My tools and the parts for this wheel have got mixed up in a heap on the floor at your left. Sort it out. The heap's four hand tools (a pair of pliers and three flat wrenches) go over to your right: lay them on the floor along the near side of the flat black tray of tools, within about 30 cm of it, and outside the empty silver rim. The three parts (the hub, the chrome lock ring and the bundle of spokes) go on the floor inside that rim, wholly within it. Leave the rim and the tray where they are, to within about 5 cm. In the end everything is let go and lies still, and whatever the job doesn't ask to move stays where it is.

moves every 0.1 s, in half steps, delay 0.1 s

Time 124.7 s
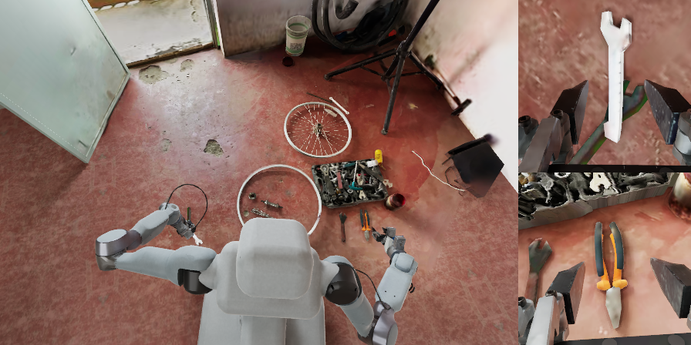C567 R668858319503574567600502494058e608771207 L402879314508598485423496436047e375732272

L498524498498500502494
L502528496
L498526496
L498524498
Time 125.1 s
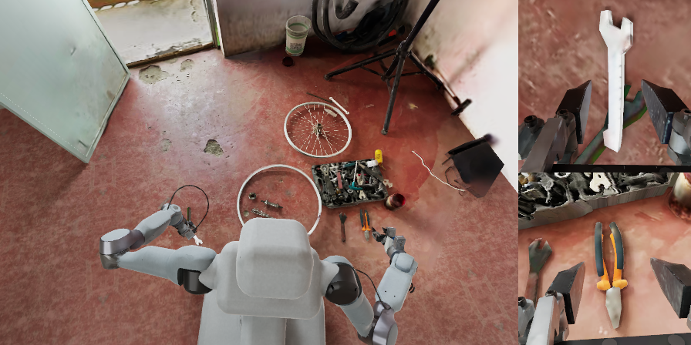C567 R668858319503574567600502494058e608771207 L402884314508598484423496437042e376736274

L498520498
L498514498
L498512498
L500514498
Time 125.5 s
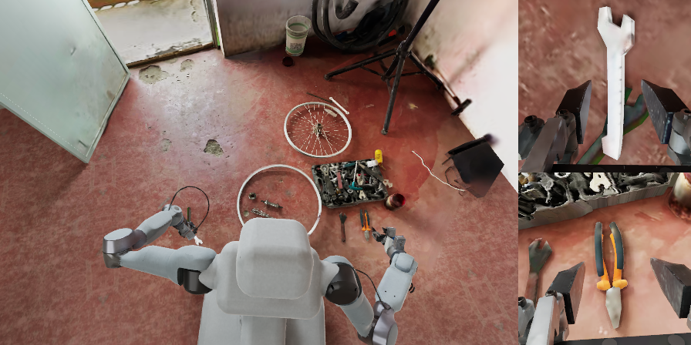C567 R668858319503574567600502494058e608771207 L402886314507598484423495436042e377738274

L500516498
L498516498
L498514498
L500512496
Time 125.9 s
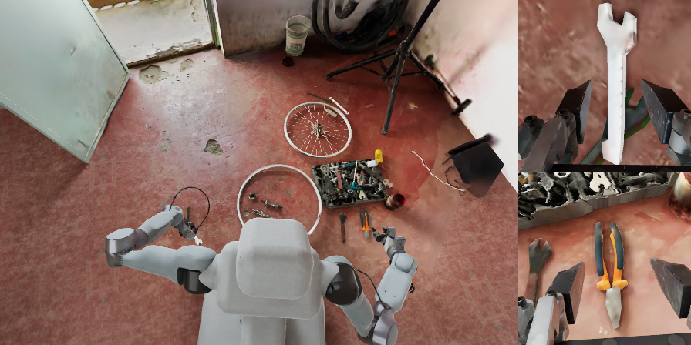C567 R668858319503574567600502494058e608771207 L402889314507598484423495436042e378740275

L500510498
L500510498
L500510498
L500510498
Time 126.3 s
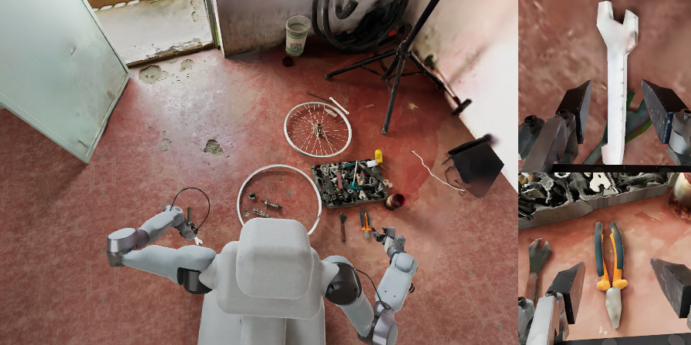C567 R668858319503574567600502494058e608771207 L402891314507598484423495436042e378741275

L500512498
L500512498
L500512496
L498510498
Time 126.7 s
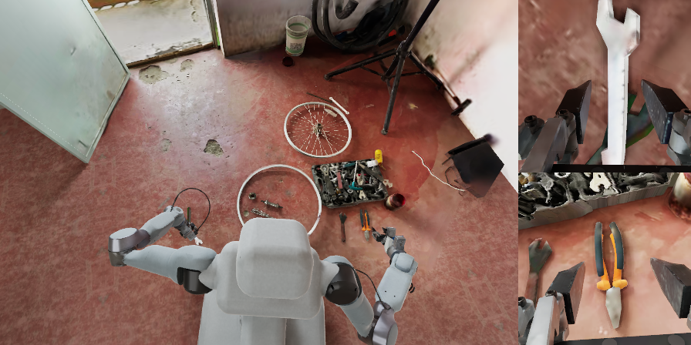C567 R668858319503574567600502494058e608771207 L402892314507598484423495436042e379742276

L500510498
L500508498
L500506498
L500504498
